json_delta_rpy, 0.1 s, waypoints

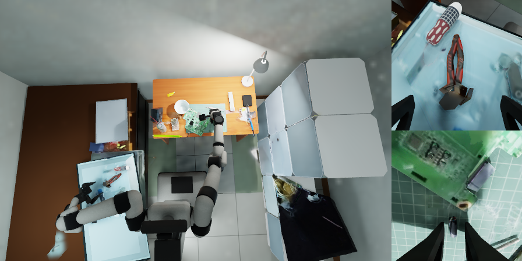R 575 -277 15, -1 -1 -100, 100 9 -1, 19. L 122 502 114, 44 -58 -69, -80 -60 -1, 82. Camera 212 -131 1465, 19 -1 -98, -4 -100 0

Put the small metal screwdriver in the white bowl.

{"right": {"position": {"x": -0.1, "y": 0.4, "z": -1.2}, "rotation": {"roll": 0.0, "pitch": 0.1, "yaw": -0.3}, "grip": 0.00}, "left": {"position": {"x": -0.4, "y": 0.6, "z": 0.4}, "rotation": {"roll": -0.3, "pitch": -0.1, "yaw": 0.2}}}
